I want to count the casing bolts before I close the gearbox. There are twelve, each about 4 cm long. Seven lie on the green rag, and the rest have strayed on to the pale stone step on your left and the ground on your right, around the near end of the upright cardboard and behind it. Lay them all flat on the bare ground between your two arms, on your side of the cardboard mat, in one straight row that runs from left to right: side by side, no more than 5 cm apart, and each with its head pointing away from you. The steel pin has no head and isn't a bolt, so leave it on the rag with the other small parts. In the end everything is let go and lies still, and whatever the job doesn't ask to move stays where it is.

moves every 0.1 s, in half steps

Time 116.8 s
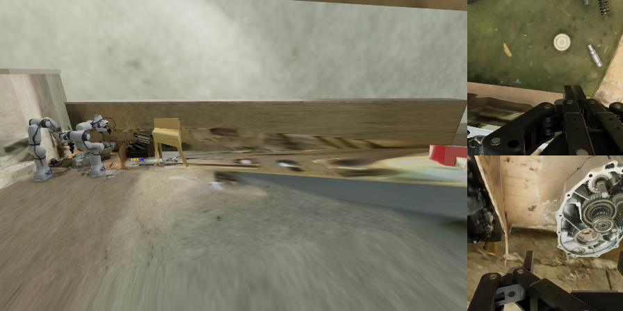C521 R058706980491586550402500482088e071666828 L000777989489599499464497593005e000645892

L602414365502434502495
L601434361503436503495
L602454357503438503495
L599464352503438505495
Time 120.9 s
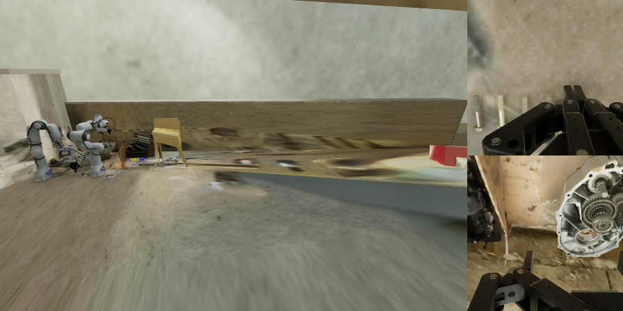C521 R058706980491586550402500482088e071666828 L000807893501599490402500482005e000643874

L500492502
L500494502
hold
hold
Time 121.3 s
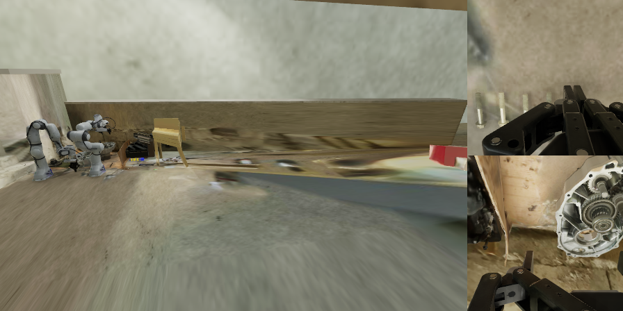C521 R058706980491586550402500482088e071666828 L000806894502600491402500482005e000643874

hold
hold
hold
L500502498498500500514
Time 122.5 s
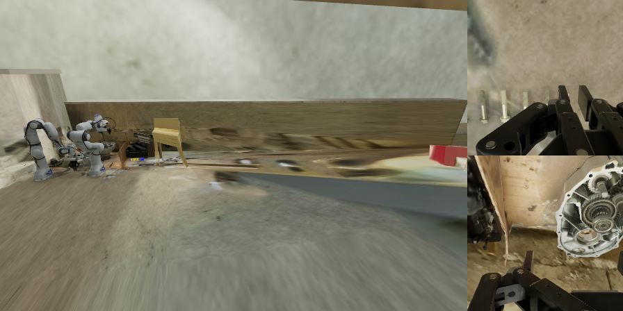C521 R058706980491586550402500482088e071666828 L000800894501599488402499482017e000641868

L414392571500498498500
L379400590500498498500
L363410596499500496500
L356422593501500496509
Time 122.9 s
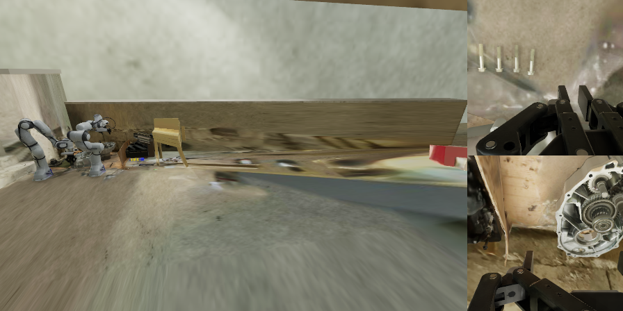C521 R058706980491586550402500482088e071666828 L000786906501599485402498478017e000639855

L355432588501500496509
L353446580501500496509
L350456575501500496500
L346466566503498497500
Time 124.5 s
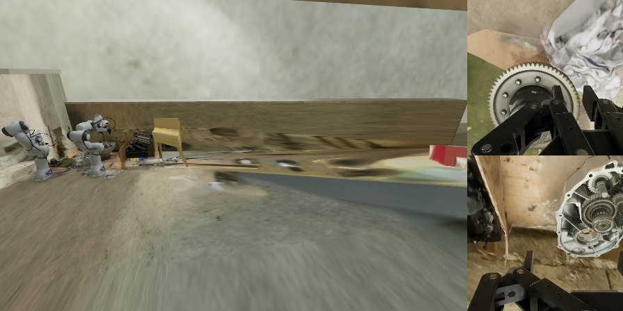C521 R058706980491586550402500482088e071666828 L000771918508599494406506466027e000645828

L316484461507498504500
L314490454505498505500
L309494447503496505500
L319500449501498506500
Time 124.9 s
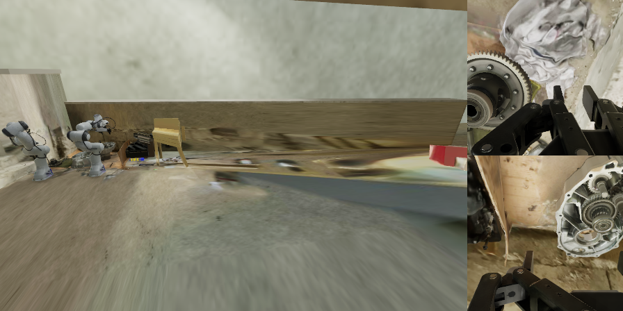C521 R058706980491586550402500482088e071666828 L000768911510599502407510463027e000645828

L327502449500498508500
L348506456498500508500
L366508459496500507500
L394516468497500505500
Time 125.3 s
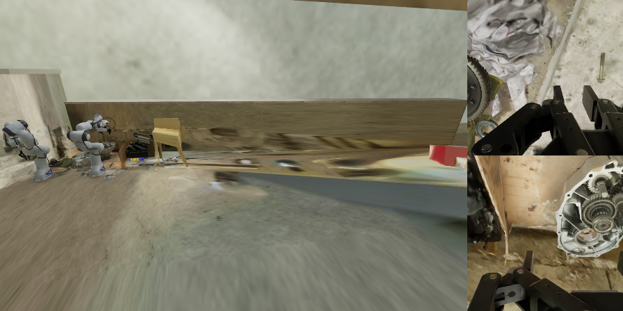C521 R058706980491586550402500482088e071666828 L000768904508600504408509462027e000644833

L417522479
L441524491
L456522496e473488549
L463514500497502505500e479492540
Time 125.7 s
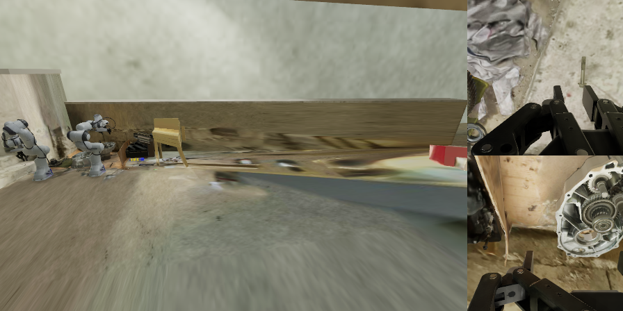C521 R058706980491586550402500482088e071666828 L000771901509600504408509461027e000643837

L467508503
L465502502499502506500
L465502500497502505500
L465502500497502505500
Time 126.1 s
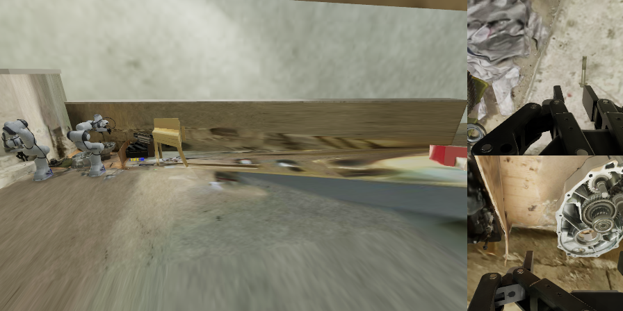C521 R058706980491586550402500482088e071666828 L000771902509600504408509461027e000643837

L465502500497502505500
L469502499
L478502499
L488502499
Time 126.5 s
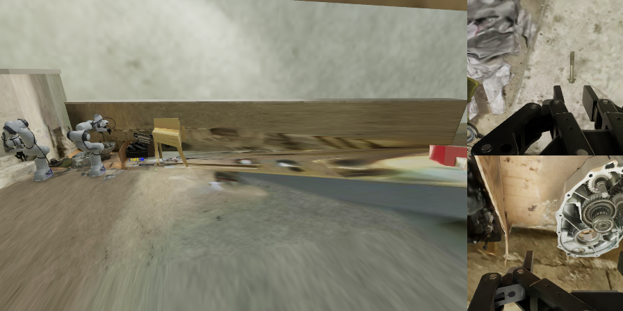C521 R058706980491586550402500482088e071666828 L000771901506600502408506462027e000642840

hold
hold
L506500501
L506498501
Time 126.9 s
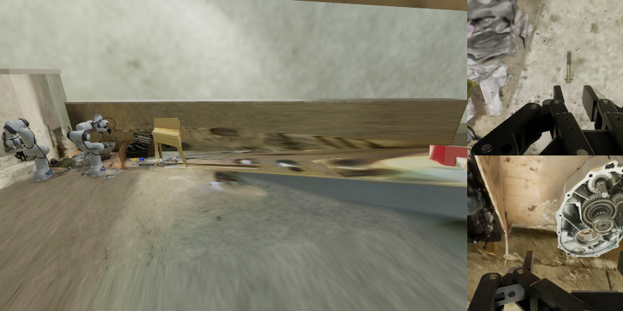C521 R058706980491586550402500482088e071666828 L000772901506600501408506462027e000641842

L506498501
L506498501
L506498501
L506498501
L506498501
L506498501
L506498501
L506498501
L506498501
L504498501
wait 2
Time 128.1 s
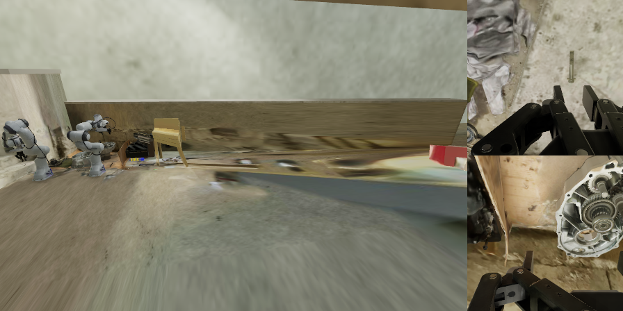C521 R058706980491586550402500482088e071666828 L000772902506600502408507462027e000642841

hold
hold
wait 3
L498518489500498500500
L499534479500494500500
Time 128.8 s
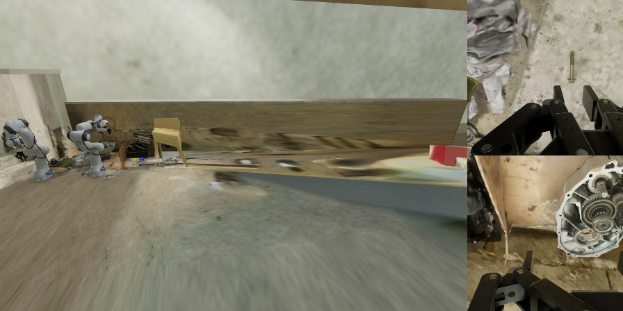C521 R058706980491586550402500482088e071666828 L000772901507600503408507462027e000642840

L498546471500494500500
L499550469498494500500
L496542474496496501500
L491536484494496501500
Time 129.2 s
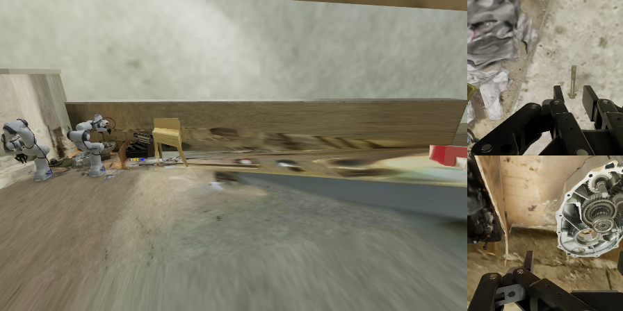C521 R058706980491586550402500482088e071666828 L000777898507600507409509459027e000642840

L490534492491498502500
L487530493491500502500
L489528495491500502500
L489524495491500502500
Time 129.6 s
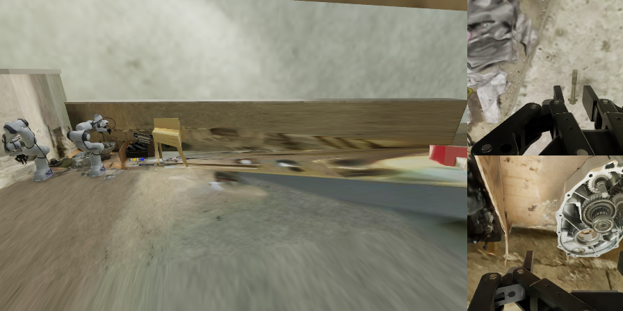C521 R058706980491586550402500482088e071666828 L000780898507600507409509459027e000642842

L489520495492500500500
L487518495492500500500
L487516495492500500500
L485514495491500502500
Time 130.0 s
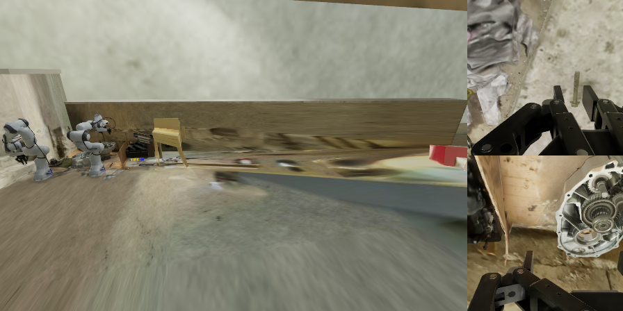C521 R058706980491586550402500482088e071666828 L000781898507600506409509459027e000641844

L485514495491500502500
L485514495493500503500
L485514495493500503500
L485516493491500502500
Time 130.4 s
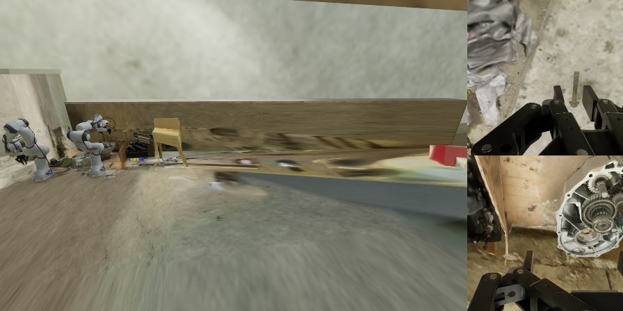C521 R058706980491586550402500482088e071666828 L000781898507600506409509458027e000641845

L487516493491500502500
L487518493491500502500
L487518495491500502500
L489518495493500503500
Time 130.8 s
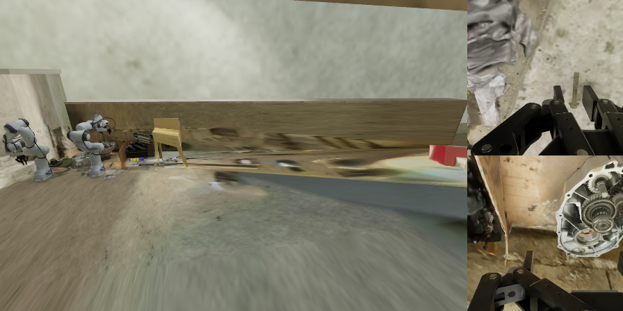C521 R058706980491586550402500482088e071666828 L000782898507600506410509458027e000641846

L489518493493500503500
L489518493493500503500
L489516493491500502500
L487516493491500502500
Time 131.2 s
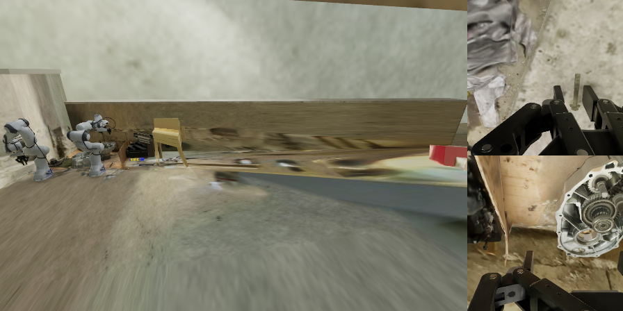C521 R058706980491586550402500482088e071666828 L000783898507600506410509458027e000641847

L487516495491500502500
L487516495491500502500
L485518493491502502500
L485516493491502502500
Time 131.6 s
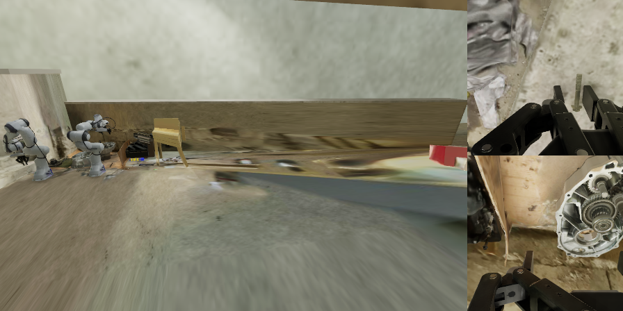C521 R058706980491586550402500482088e071666828 L000784898507600506410509458027e000641848

L485514493493500503500
L485510493493500503500
L485510493493500503500
L485510493493500503500
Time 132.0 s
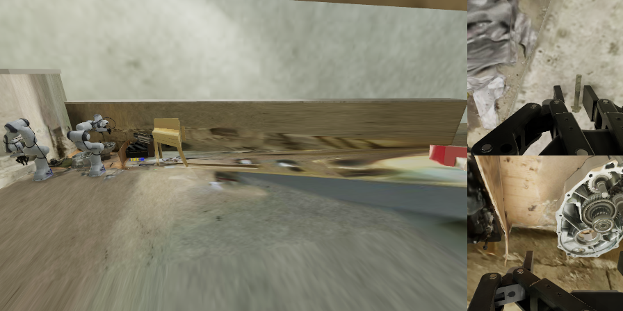C521 R058706980491586550402500482088e071666828 L000784898507600507410509458027e000641848

L485510493491500502500
L488510491491500502500
L488510491491500502500
L488510491491500502500
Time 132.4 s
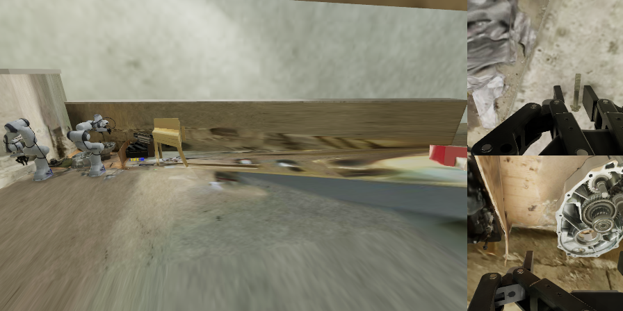C521 R058706980491586550402500482088e071666828 L000784898507600506410509458027e000641849

L488510491491500502500
L490510492491500502500e493498529
L490510492491500502500
L492510490494500501500
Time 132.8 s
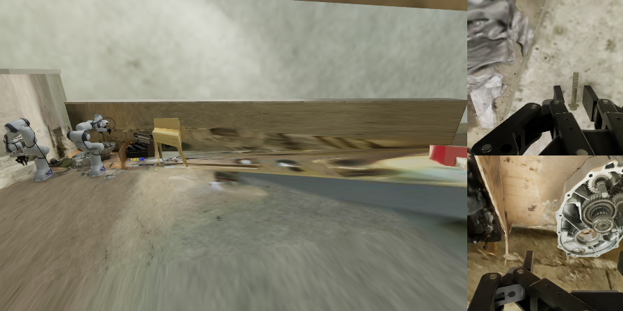C521 R058706980491586550402500482088e071666828 L000784898507600506409509459027e000641850

L494508490494500501500e497498524
L494508490494500501500
L496510489494500501500e497498522
L496508491494500501500
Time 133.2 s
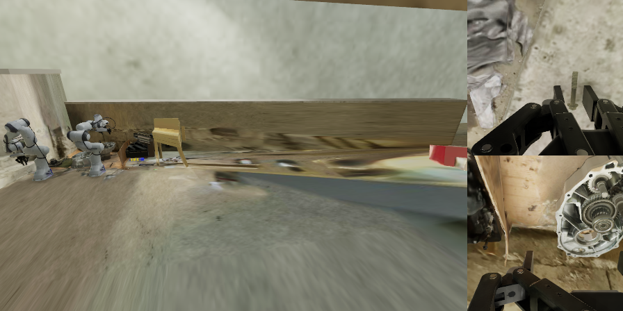C521 R058706980491586550402500482088e071666828 L000784898507600506409508458027e000641850

L496508489494500501500
L498508489494500501500
L498508489
L498508489
L498504489494500501473
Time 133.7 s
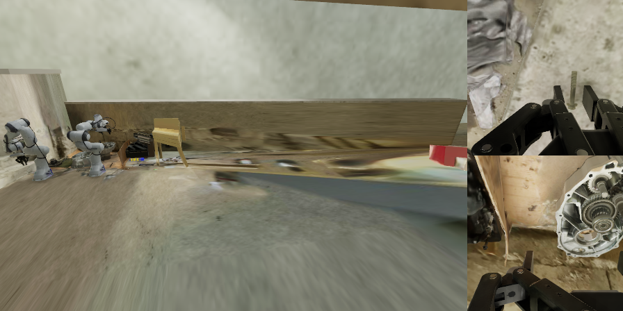C521 R058706980491586550402500482088e071666828 L000784898507600505409508458026e000641851

L498498489494500501473
L498498489494500501475
L500498492496500501492
L500498492
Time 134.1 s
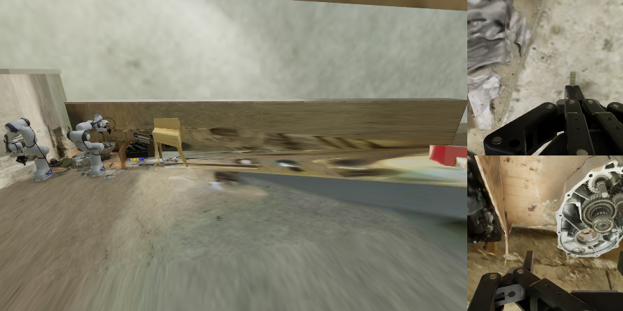C521 R058706980491586550402500482088e071666828 L000784898506600505409508459003e000641851

L500498492
L500498492496500501495
L500498492496500501495
L500482492496500501495
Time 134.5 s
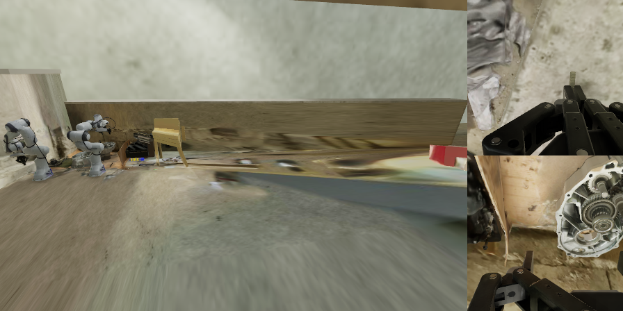C521 R058706980491586550402500482088e071666828 L000784898506600504409507459005e000641851

L500466492
L509440504
L519414523500498500495
L561426559503498503495
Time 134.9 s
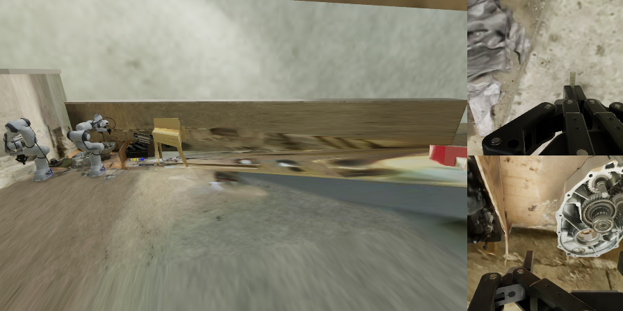C521 R058706980491586550402500482088e071666828 L000780897506600498409504460005e000641848

L598446586505500507495
L635468594504502509495
L660486589504504509495
L669486577505506507495
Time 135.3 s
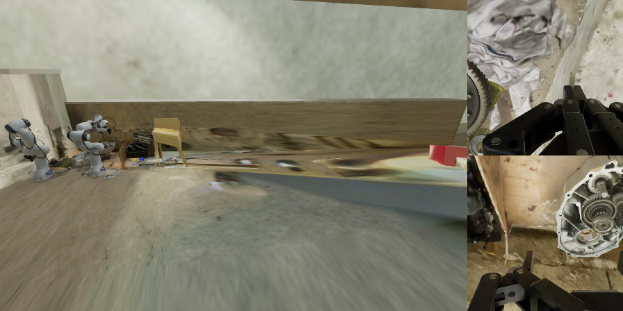C521 R058706980491586550402500482088e071666828 L000776911502600495408500462005e000641842

L669478571506508508495
L666468566508510508495
L668460566509510506495
L671458561507512506495
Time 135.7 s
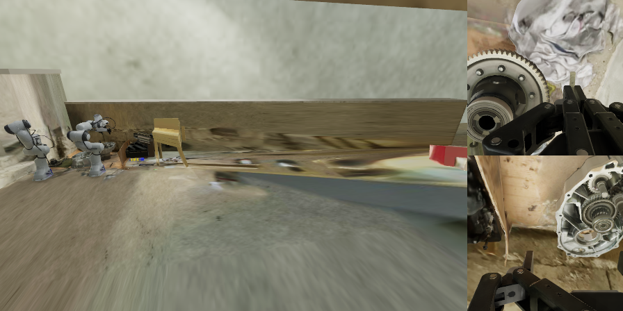C521 R058706980491586550402500482088e071666828 L000775921497600495405496468005e000642836

L676460558508512502495
L681472553506512499495
L684484546505512497495
L685496533503510497495
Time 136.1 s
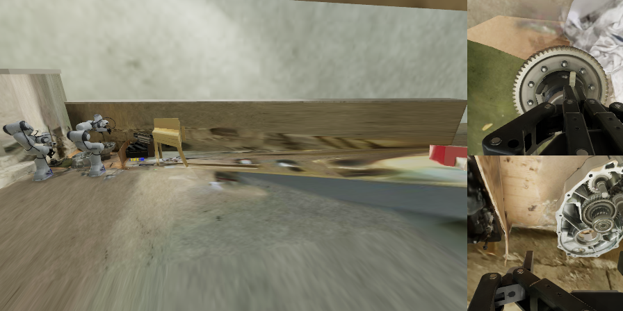C521 R058706980491586550402500482088e071666828 L000773929494600496403493476005e000644833

L685506523501510496495
L683510506498510498495
L681514496498510498495
L678512476497508497495
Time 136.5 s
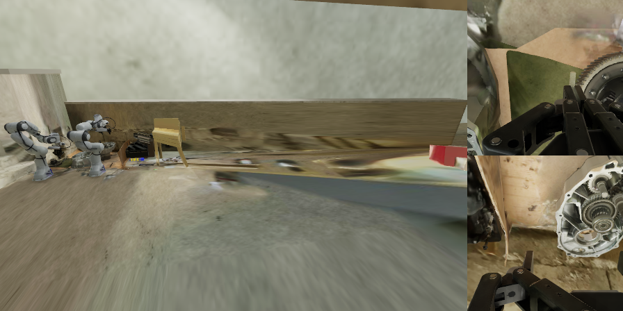C521 R058706980491586550402500482088e071666828 L000774930493600496402492483005e000643836

L677510462497506497495
L672508446498504498495
L668508435498504498495
L662518426
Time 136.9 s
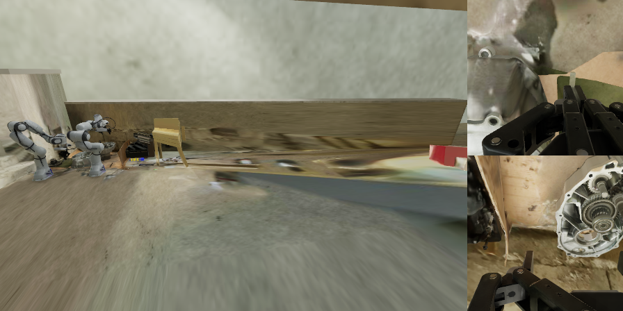C521 R058706980491586550402500482088e071666828 L000776922492600494401491488005e000641840

L659530421501500496495
L650550417505498497495
L643568413505496497495
L626582414507492497495
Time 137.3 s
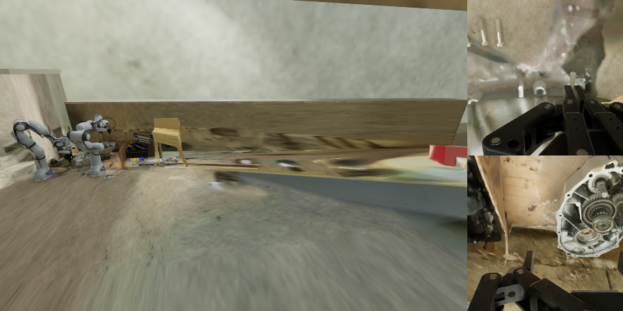C521 R058706980491586550402500482088e071666828 L000783910492600499401492489005e000640847

L611588416505488495495
L588586430505486495495
L570582442503486495495
L549572464501490496495
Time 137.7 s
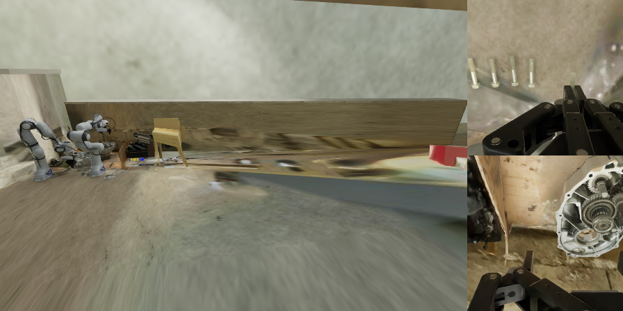C521 R058706980491586550402500482088e071666828 L000796899493600502401493485005e000639859

L535562483501492496495
L525550499500494498495
L519540506498494498495
L517530508498494498495
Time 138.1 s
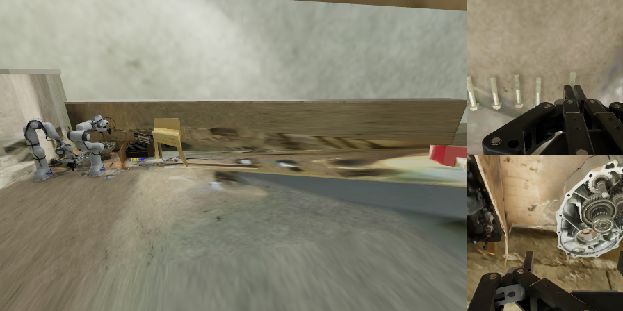C521 R058706980491586550402500482088e071666828 L000804897493600502402493484005e000641871

L515520507
L512512509
L510506510
L510502512
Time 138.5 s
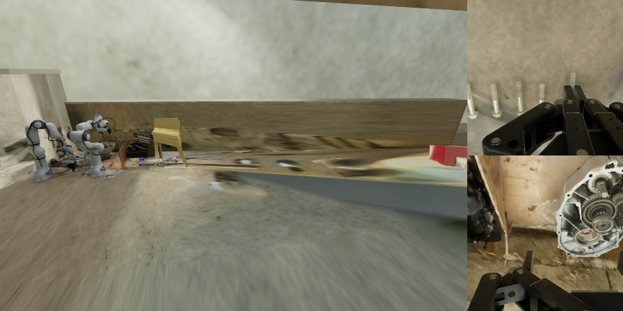C521 R058706980491586550402500482088e071666828 L000806896493600501402493483005e000642876

L510498512
L508498510
L508496510
L508496510
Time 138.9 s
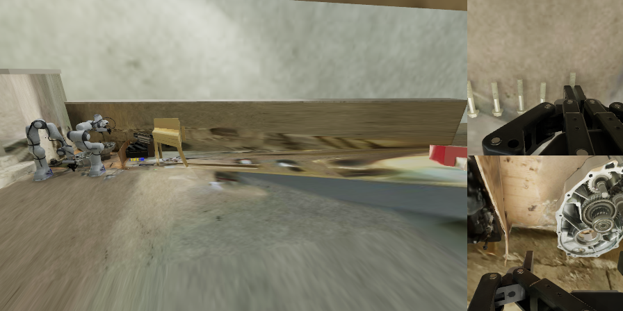C521 R058706980491586550402500482088e071666828 L000807897493600501402494482005e000642877

L506496508
L505498505
hold
hold
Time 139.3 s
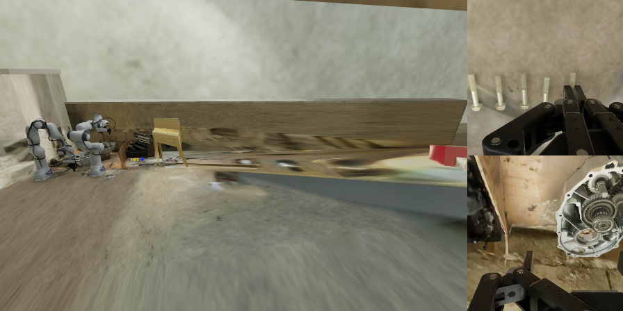C521 R058706980491586550402500482088e071666828 L000806898494600502402495481005e000642877

hold
hold
hold
hold
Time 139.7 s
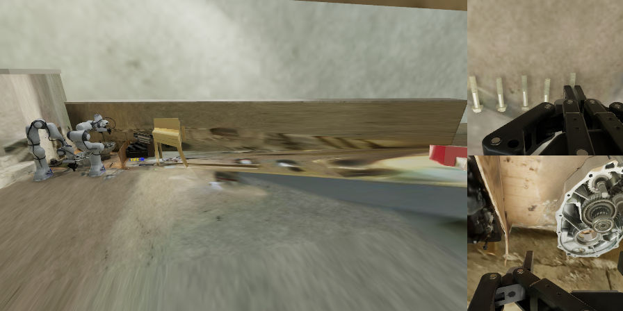C521 R058706980491586550402500482088e071666828 L000806898494600502402495482005e000642877

hold
hold
L500500500500500500514
L500500500500500500512
L500500500500500500512
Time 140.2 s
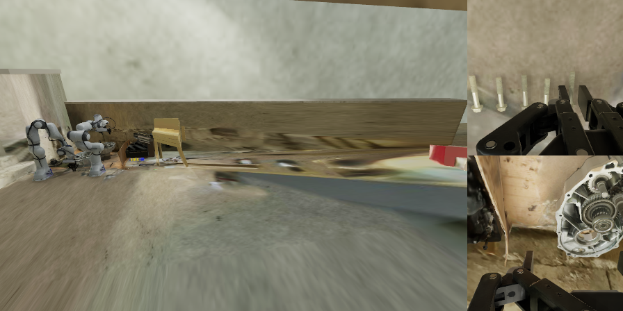C521 R058706980491586550402500482088e071666828 L000806898494600502402495481017e000642877

hold
L500488500
L500478500
L502452502
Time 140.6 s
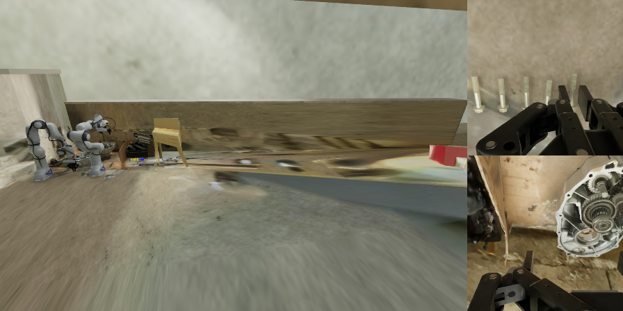C521 R058706980491586550402500482088e071666828 L000806897495600500402495480017e000642875

L498430510
L494396519506506501500
L494370525508506502500
L495368523508506500500
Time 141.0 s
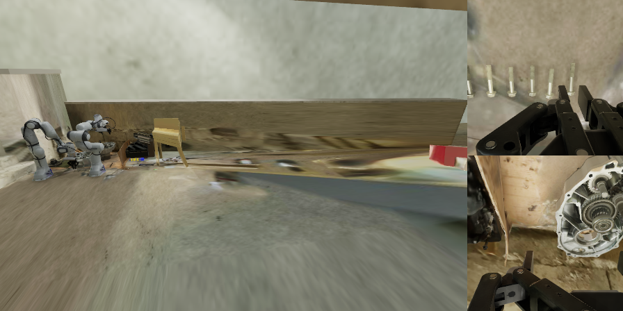C521 R058706980491586550402500482088e071666828 L000796899493600500402493480017e000639863

L495376521509504498500
L491414512505504497500
L489450502
L489476493
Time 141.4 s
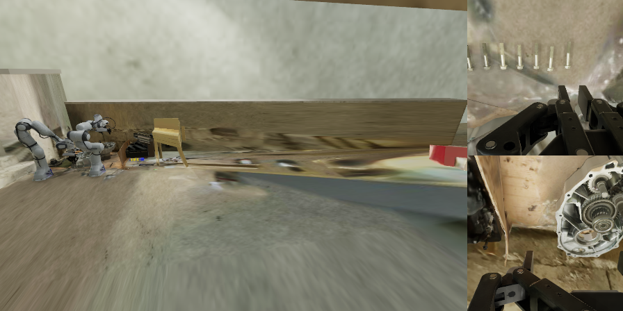C521 R058706980491586550402500482088e071666828 L000783902493600505402494480017e000639850

L488492489494504499500
L488496489494504499500
L490496490494502499500
L492494492
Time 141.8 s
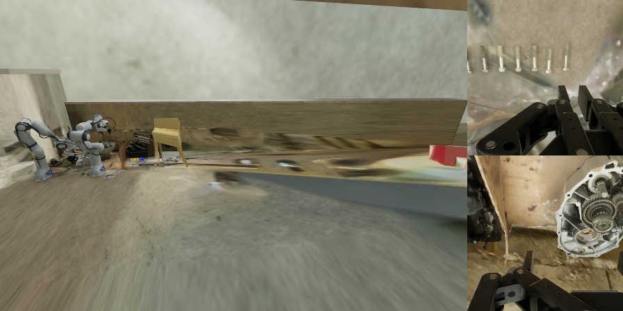C521 R058706980491586550402500482088e071666828 L000783901493600502402494481017e000639849

L493492496
L494492499
L496492501
L498496502
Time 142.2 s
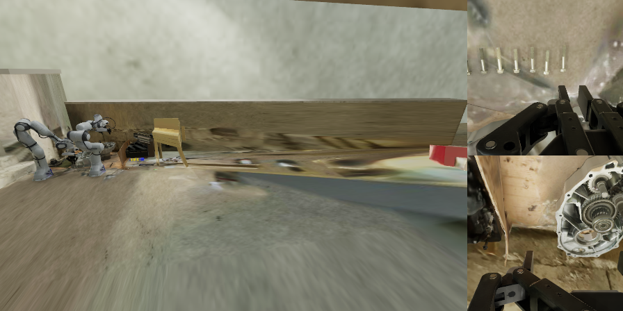C521 R058706980491586550402500482088e071666828 L000783901494600502402494481017e000639848

hold
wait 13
L502498502e500500502
L498490516502502498500e494500501
L492476535e482500498
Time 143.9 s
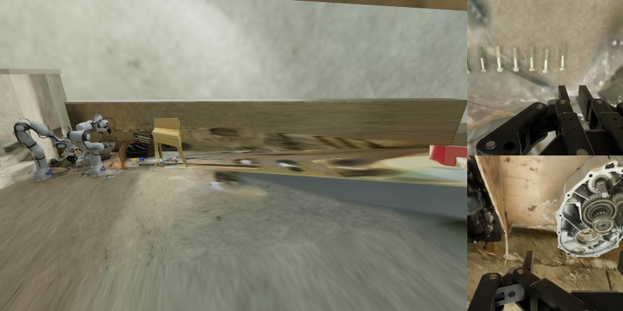C521 R058706980491586550402500482088e071666828 L000782902494600502402495481017e000639847

L482458562e468502495
L466436587506504499500e449504489
L450416606510506500500e431508478
L431400616513506499500e413514468
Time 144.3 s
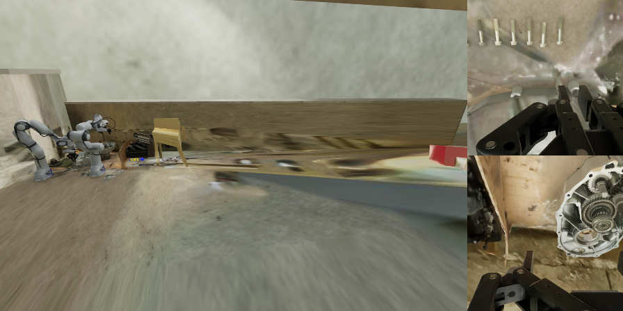C521 R058706980491586550402500482088e071666828 L000776913495600503402496482017e000639848

L412392616513506499500e398520461
L391390613511504498500e387528456
L371394606511504498500e379534454
L355402599509502498500e377542456
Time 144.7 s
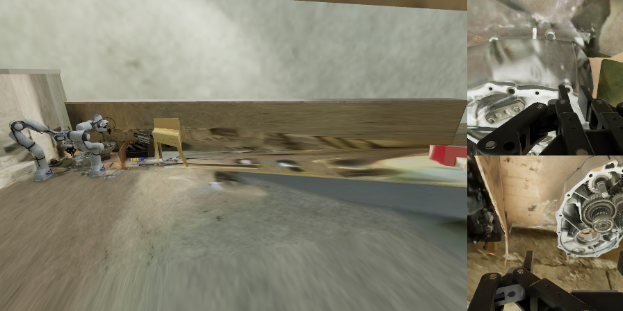C521 R058706980491586550402500482088e071666828 L000762931496600506402497482017e000642845

L341416585507502497500e375550455
L332432571e374558457
L328452554501502496500e378566460
L334470538499500496500e384570461
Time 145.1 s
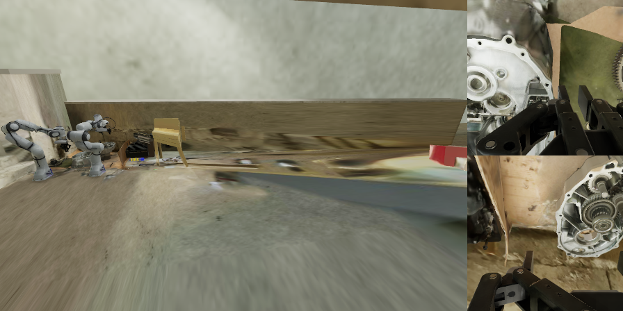C521 R058706980491586550402500482088e071666828 L000754942498600505402499481017e000648841

L341486524497500497500e391574465
L355500515497502497500e400574469
L374510506496502499500e412572474
L395514503498502500500e425566477
